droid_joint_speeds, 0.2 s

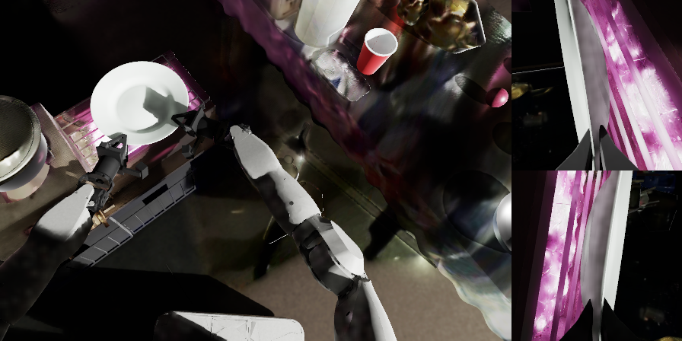R joints -47 -6 59 49 60 33 -2, 732 219 202, 32 91 -25, 4 26 97, 5. L joints 6 55 -30 -95 -38 11 1, 652 358 202, 95 -17 -27, -26 10 -96, 5. Torso joints -590. Base. Camera 220 33 1212, 34 -6 -94, 6 -99 8

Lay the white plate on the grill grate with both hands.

[-0.01, 0.02, 0.01, -0.03, 0.01, -0.01, -0.02, 1.00, 0.01, -0.01, 0.00, 0.02, 0.00, -0.01, 0.00, 1.00, 0.000, 0.000, 0.000, 0.00]
